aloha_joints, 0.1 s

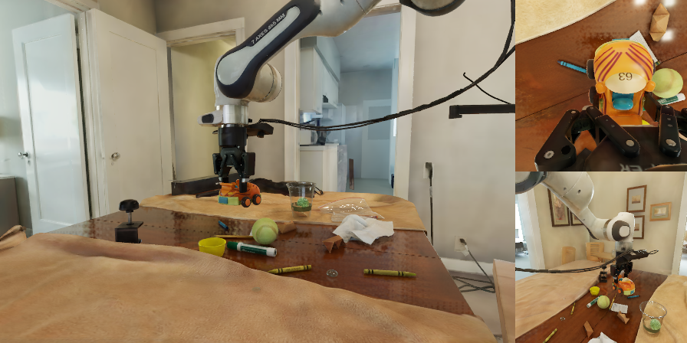R joints -20 39 20 -89 -14 124 -79, 691 -41 122, -3 3 -100, -99 11 3, 67. Camera 187 530 250, 59 -80 -11, -80 -59 -2
[-0.355, 0.673, 0.354, -1.559, -0.239, 2.159, -1.386, 0.76]

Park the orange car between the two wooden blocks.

[-0.367, 0.521, 0.314, -1.767, -0.200, 2.262, -1.156, 0.31]
